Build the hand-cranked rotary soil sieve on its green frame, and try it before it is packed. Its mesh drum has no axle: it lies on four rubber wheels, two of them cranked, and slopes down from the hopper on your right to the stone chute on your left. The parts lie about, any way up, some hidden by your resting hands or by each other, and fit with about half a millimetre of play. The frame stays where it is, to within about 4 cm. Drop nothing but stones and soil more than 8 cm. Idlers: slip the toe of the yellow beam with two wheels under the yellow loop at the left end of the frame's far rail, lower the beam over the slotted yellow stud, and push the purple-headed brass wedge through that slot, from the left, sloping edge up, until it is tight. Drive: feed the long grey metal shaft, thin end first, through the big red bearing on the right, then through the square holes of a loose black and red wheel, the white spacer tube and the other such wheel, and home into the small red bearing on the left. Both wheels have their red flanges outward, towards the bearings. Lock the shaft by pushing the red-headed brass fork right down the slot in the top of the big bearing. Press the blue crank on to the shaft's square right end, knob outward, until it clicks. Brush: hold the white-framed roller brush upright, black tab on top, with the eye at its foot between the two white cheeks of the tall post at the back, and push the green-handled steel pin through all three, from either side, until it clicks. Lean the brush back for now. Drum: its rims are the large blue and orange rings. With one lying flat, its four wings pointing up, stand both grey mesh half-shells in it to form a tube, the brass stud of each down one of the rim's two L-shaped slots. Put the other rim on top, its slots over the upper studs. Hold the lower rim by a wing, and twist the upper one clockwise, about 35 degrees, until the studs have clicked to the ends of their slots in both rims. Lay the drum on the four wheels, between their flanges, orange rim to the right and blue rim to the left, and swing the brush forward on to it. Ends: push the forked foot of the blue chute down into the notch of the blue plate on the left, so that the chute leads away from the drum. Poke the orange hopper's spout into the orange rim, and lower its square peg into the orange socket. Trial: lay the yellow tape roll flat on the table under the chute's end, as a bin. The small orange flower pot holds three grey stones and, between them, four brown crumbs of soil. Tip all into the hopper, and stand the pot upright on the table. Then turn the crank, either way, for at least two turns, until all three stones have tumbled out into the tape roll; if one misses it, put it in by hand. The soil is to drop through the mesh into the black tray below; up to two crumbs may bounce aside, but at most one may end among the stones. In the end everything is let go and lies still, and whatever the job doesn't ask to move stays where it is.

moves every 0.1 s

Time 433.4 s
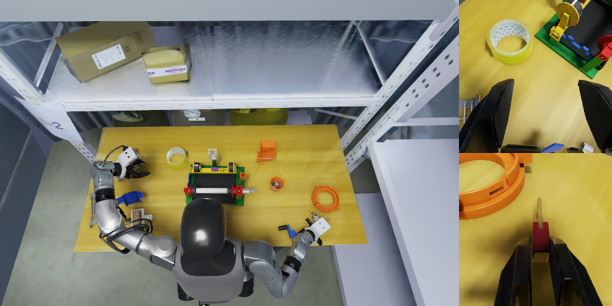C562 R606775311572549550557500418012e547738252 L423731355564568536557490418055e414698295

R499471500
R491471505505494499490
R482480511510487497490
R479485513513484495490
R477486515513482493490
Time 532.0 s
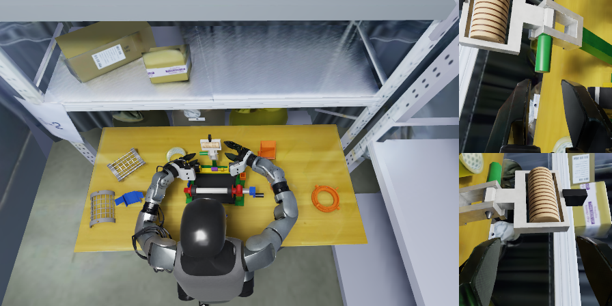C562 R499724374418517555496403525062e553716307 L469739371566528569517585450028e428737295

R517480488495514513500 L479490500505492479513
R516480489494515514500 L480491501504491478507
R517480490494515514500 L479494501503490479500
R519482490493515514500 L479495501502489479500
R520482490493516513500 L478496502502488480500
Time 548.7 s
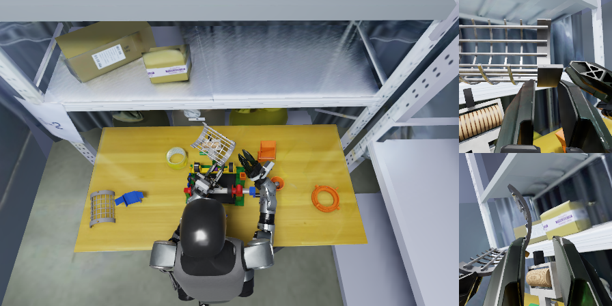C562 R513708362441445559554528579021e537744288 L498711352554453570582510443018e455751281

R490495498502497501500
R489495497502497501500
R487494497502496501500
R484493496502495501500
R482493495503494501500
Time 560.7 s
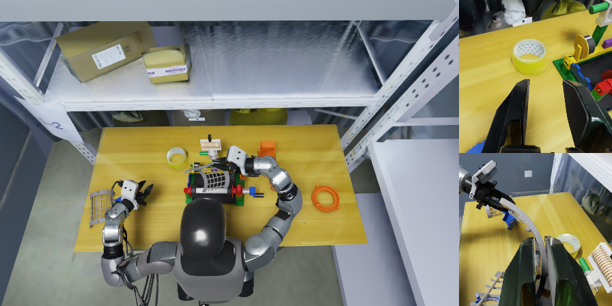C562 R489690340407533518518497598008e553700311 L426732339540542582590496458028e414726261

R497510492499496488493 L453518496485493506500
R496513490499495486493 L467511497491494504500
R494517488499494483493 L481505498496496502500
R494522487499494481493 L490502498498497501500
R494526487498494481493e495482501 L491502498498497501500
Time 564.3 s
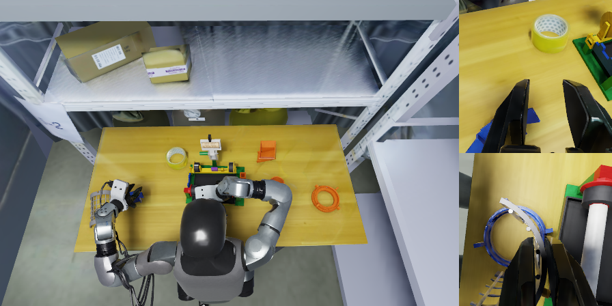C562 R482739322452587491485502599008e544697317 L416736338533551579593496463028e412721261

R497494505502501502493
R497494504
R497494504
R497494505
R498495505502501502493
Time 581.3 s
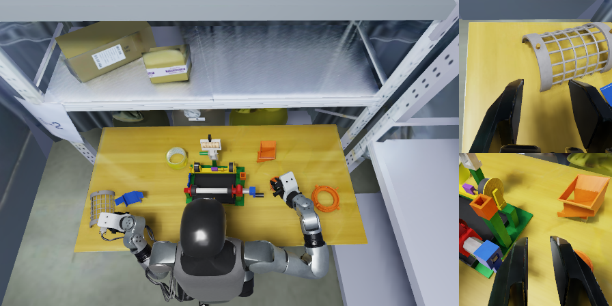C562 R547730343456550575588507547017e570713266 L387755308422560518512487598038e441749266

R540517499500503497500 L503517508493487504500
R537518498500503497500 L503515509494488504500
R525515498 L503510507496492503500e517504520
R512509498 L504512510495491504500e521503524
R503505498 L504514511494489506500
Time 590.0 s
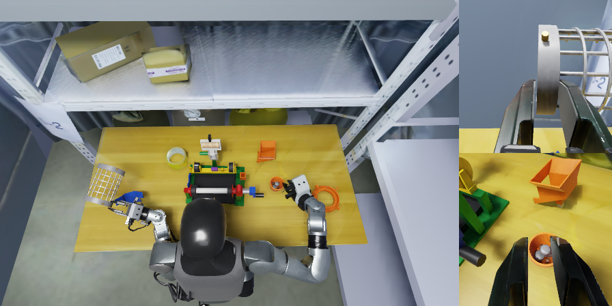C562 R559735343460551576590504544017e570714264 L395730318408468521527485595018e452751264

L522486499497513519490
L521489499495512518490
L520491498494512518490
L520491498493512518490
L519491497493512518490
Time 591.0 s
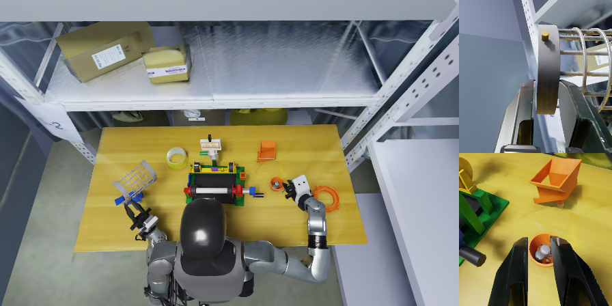C562 R559735343460551576590504544017e570714264 L414722319453437562560528575018e444744247

L518494495494513516490
L518495494494512516490
L518495494495513516490
L519494494496514515490
L518495494496515515490
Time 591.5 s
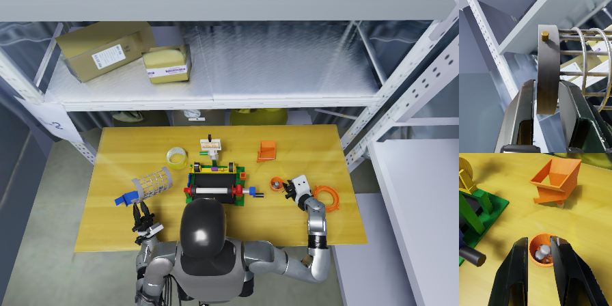C562 R559735343460551576590504544017e570714264 L425720318485436575566550556018e437738242

L518496493496515514490
L518496493497515514490
L518496493497514514490
L518497494497515514490
L517497493497515513490
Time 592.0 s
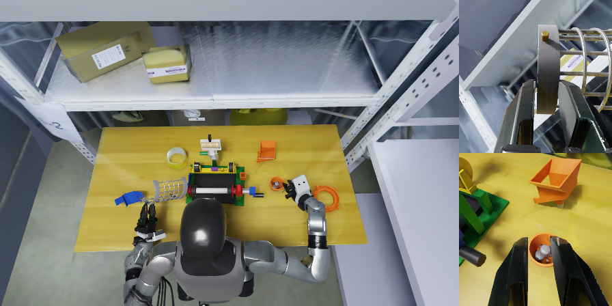C562 R559735343460551576590504544017e570714264 L435719316520441578565567534018e430732241

L517497493497515512490
L516497493498515512490
L516498494499515513490
L516499494499515513490
L515499494500515513490
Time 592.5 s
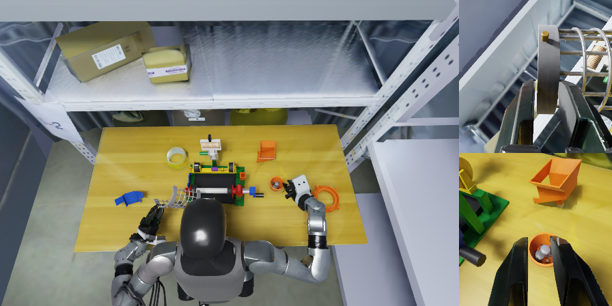C562 R559735343460551576590504544017e570714264 L446719314552451570557581514018e423727244

L515498494500516513490
L515499495501515514490
L515499495502514514490
L515500495503514514490
L515500495503514514490
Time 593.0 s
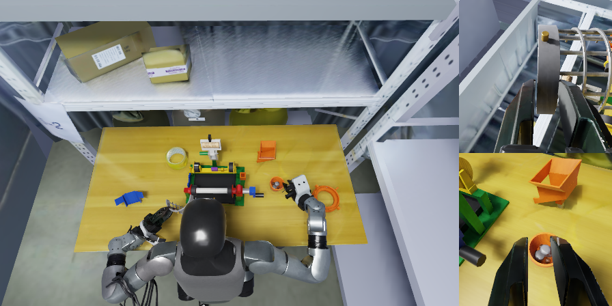C562 R559735343460551576590504544017e570714264 L455720312578466552539592501018e416723251

L516501494504514514490
L516502494505513513490
L518503494507513513490
L520506493507513514490
L522513491505512514490
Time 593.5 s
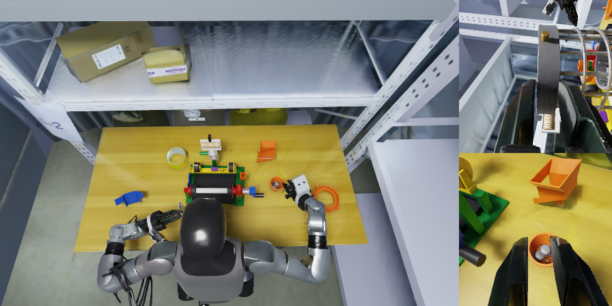C562 R559735343460551576590504544017e570714264 L464723308594483529517599501018e412720258

L520516491503509512490
L517516493501506509490
L510510496501503505490
L508508498501501504490
L506508500500501503490
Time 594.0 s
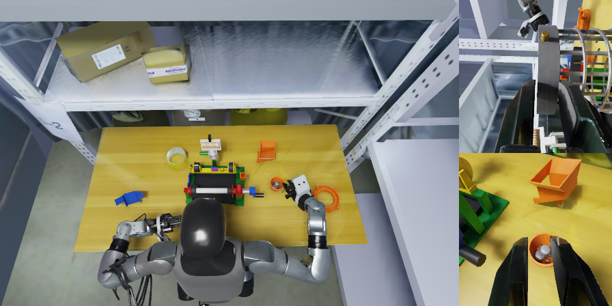C562 R559735343460551576590504544017e570714264 L471730305598496518504600501018e412721260

L506507500500500503490
L504506501500500502490
L504505501500499502490
L502502502
L501500505
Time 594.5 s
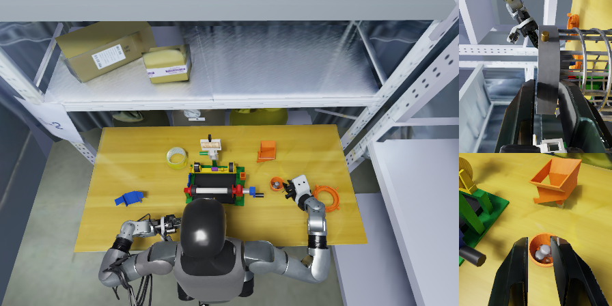C562 R559735343460551576590504544017e570714264 L474733304599501516499600500018e412722261

L500500507
L500500509
L500501509
L499500508
L498499506
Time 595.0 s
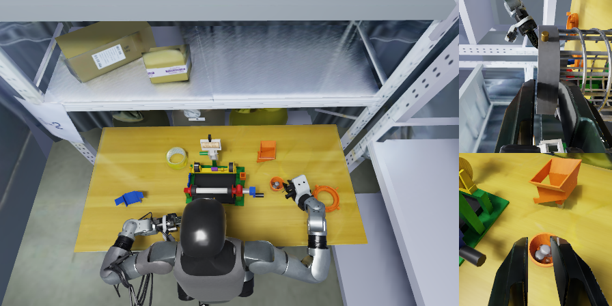C562 R559735343460551576590504544017e570714264 L475735305599501516499600500018e412723263

L497497505
L497496505
L498496505
L498496505
L498496504
L497496504
L497496505
L498495505
L498496505
L498495504501498498490
L498495504
L498496507501498498490
L499497510501498498490
L500497512500498498490
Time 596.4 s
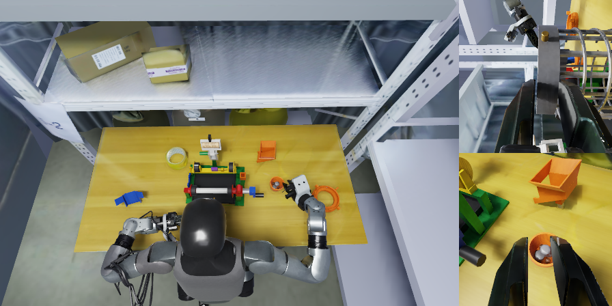C562 R559735343460551576590504544017e570714264 L475735307599501515499600501018e412724264

L500498512499497498490
L499497509499497497490
L498496507500497497490
L497495506500497498490
L497495505500497498490
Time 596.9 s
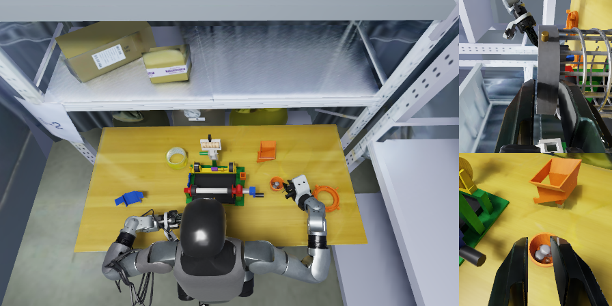C562 R559735343460551576590504544017e570714264 L476736308599501515499600500018e412724266

L497495505500498498490
L498495505501497497490
L498495505501497497490
L498495504501498498490
L498495504
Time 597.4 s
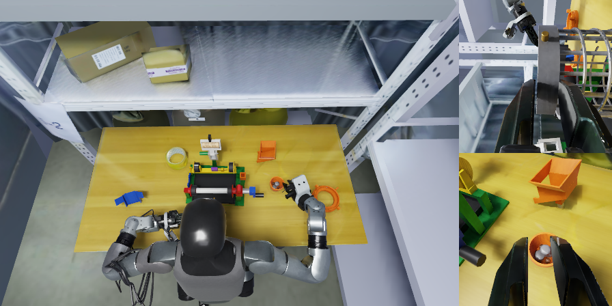C562 R559735343460551576590504544017e570714264 L476736308599501516499600500018e413725266

L498494504
L498494504500498498490
L498494504500498498490
L498494504501498497490
L498495504501498498490
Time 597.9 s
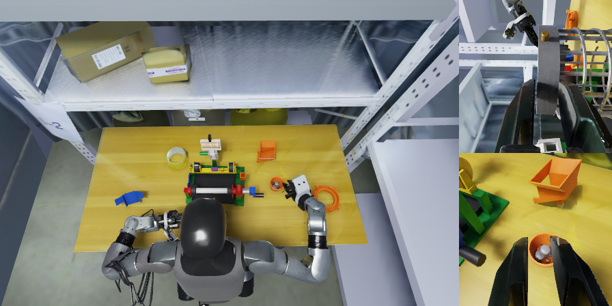C562 R559735343460551576590504544017e570714264 L476736308599501515499600500018e412724266

L498495504501498498490
L497495505501497498490
L497495505501497498490
L497494505501497498490
L497493506501497497490
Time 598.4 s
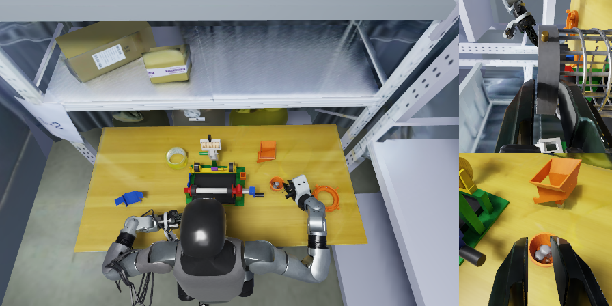C562 R559735343460551576590504544017e570714264 L475736308599501516499600500018e412724266

L497493505501497497490
L497493505501497497490
L497493505501497497490
L498494505501497498490
L498494505501497498490
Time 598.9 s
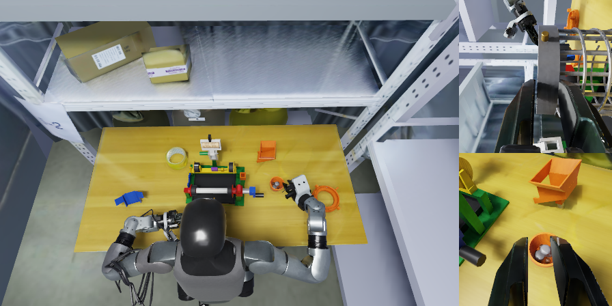C562 R559735343460551576590504544017e570714264 L475736309599500516499600500018e412724266

L498494505501498498490
L498494505500498497490
L498494505500498497490
L497494504500497497490
L497494504501497498490
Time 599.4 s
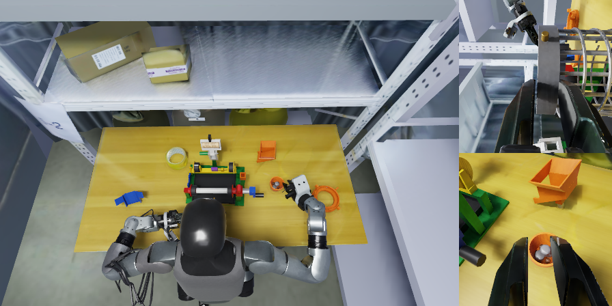C562 R559735343460551576590504544017e570714264 L475736309599501516499600500018e412724266

L498493505501497498490
L498493505501498497490
L498494505501498497490
L498494505500498498490
L498495504500498498490
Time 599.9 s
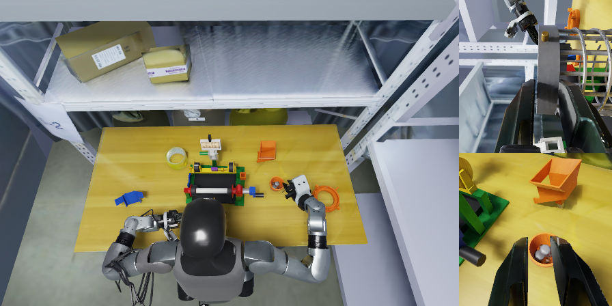C562 R559735343460551576590504544017e570714264 L475735309599500516500600500018e412724266

L498495504500497498490
L498494505501497497490
L498494505501497497490
L498494505501498498490
L497494504501498498490
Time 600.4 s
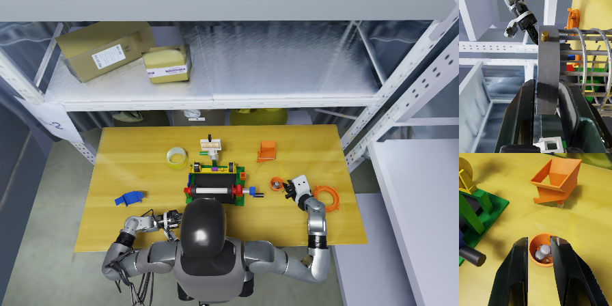C562 R559735343460551576590504544017e570714264 L475735309599500516500600500018e412724266

L497494504501498498490
L497494504501498498490
L498495505501497498490
L498495505501497498490
L498499505501497498490
L498502504501498498490
L497502505500498498490
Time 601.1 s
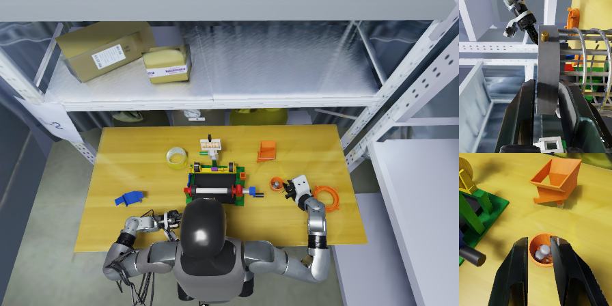C562 R559735343460551576590504544017e570714264 L475737309599500516500600501018e413725266

L497502504
L497503504500498498490
L498502504501498498490
L498501506501498498490
L499499507501497498490
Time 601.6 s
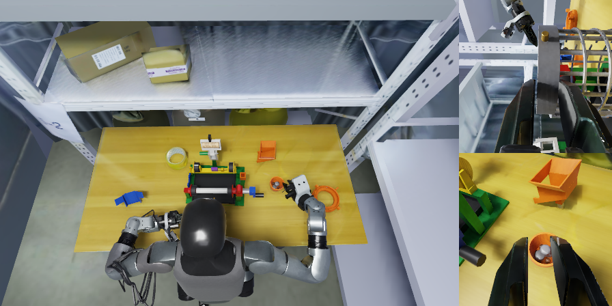C562 R559735343460551576590504544017e570714264 L475739309599500516500600501018e414727266

L499501506500497499490
L498501505500497499490
L498501505
L497500505
L497500504
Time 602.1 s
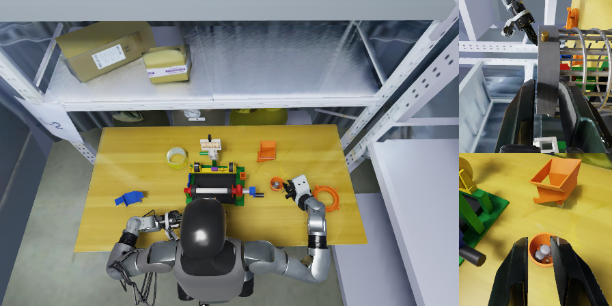C562 R559735343460551576590504544017e570714264 L476739309599498516501600501018e414728267

L497499504
L497499504
L497499504
L497499504
L497499504
L498498504
L499497504
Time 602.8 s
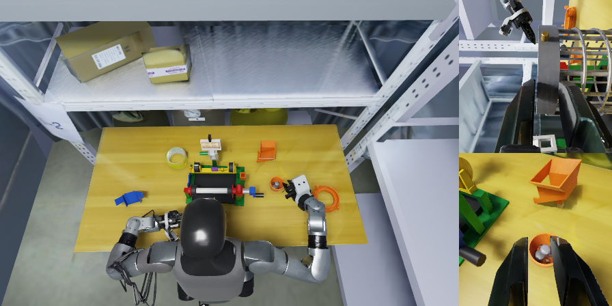C562 R559735343460551576590504544017e570714264 L475740310598500517500600501018e414728266

L499497502
L500497502
L500497502
L500498502
L500498502
L500498502
L500498502
L500498502
L500498501
L500498501
L500498501
L500498501
L500498501
L500501502
L500503502
L500506503499500500490
L500509503
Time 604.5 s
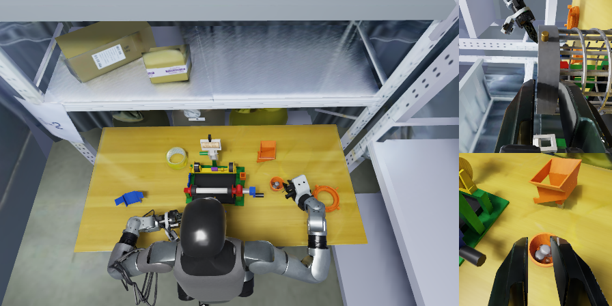C562 R559735343460551576590503544017e570714264 L475740311598498517503600500018e415729267

L500508503
L500506502
L500506501500499503490
L500506501500499503490
L500506501500500503490
L500505500500500503490
L500505500500500503490
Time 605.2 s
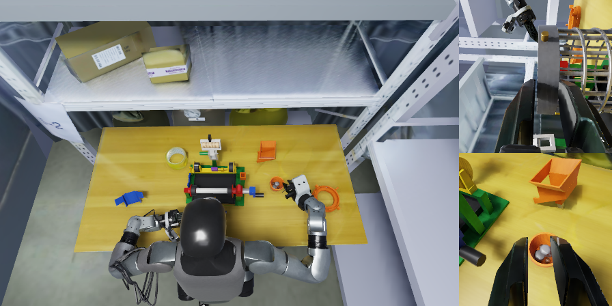C562 R559735343460551576590503544017e570714264 L475740311598496518504600499018e415730267

L500505500500499503490
L500505500500499503490
L500505501500500503490
L499505501500500503490
L499505501500500503490
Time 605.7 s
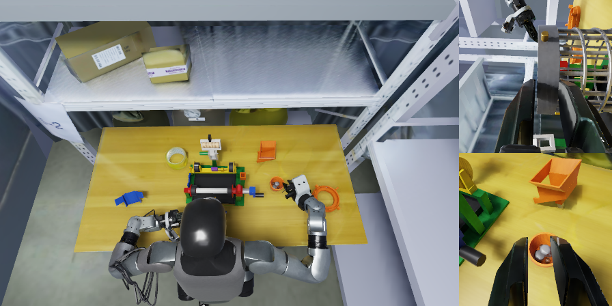C562 R559735343460551576590503544017e570714264 L475741311598497518504600499018e415730267

L499505501500499503490
L499505500500500503490
L501503500501498503490
L504502499502496503490
L499502501501495501490
L494501503499495497490
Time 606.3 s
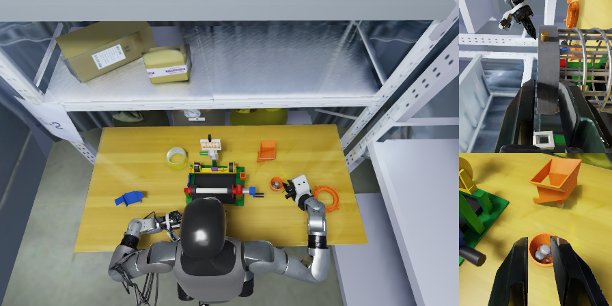C562 R559735343460551576590503544017e570714264 L476741311598497522503600500018e415730265

L493501500501497498490
L495500495504497499490
L501500493506500503490
L506498493506503504490
L510498496503505505490
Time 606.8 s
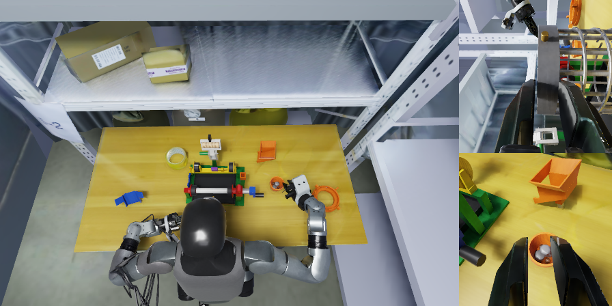C562 R559735343460551576590503544017e570714264 L475741309597497523502600504018e416730263

L512499499501505506490
L511500504498504505490
L508500507496503504490
L502502509494501501490
L498503511493498499490
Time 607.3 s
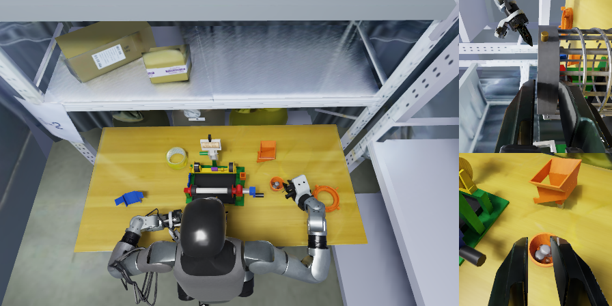C562 R559735343460551576590503544017e570714264 L479741311599502517498600500018e415729267

L493504509495496497490
L490503507497495496490
L489503502500494497490
L490503499503495498490
L492503498504496500490
